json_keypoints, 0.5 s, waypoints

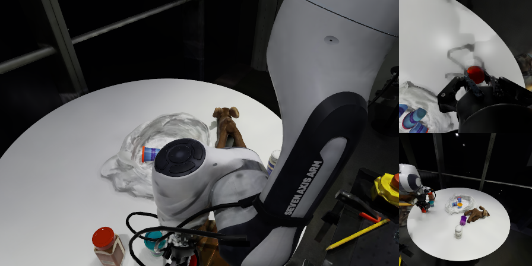R 427 280 19, 0 0 -100, -20 98 0, 47. Camera 254 444 608, 49 -58 -65, -77 -64 0
{"arm": {"points": [427.2, 280.0, 139.5, 433.6, 247.2, 19.5, 420.3, 312.5, 19.4]}}

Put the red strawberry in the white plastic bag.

{"arm": {"points": [428.4, 278.8, 159.7, 430.9, 266.0, 39.7, 425.7, 291.3, 39.7]}}
